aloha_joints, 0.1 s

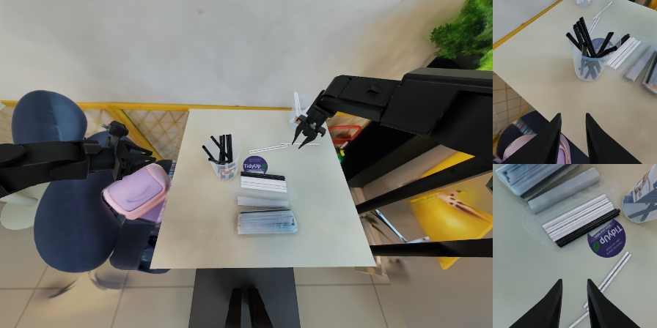R joints -71 30 96 -65 41 58 -58, 578 -178 189, -31 36 -88, 58 81 13, 25. L joints 26 -77 -57 104 58 -21 -13, 469 302 254, 48 -59 -65, -79 -62 -1, 25. Torso joints 0. Base. Camera 219 25 654, 50 -2 -87, 0 -100 3
[0.450, -1.337, -0.993, 1.813, 1.005, -0.369, -0.219, 0.25, -1.248, 0.515, 1.680, -1.133, 0.707, 1.004, -1.005, 0.25, 0.000, 0.000, 0.000, 0.000]

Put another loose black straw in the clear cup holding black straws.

[0.450, -1.339, -0.993, 1.820, 1.007, -0.369, -0.222, 0.26, -1.257, 0.500, 1.742, -1.166, 0.788, 0.914, -1.021, 0.26, 0.000, 0.000, 0.000, 0.000]
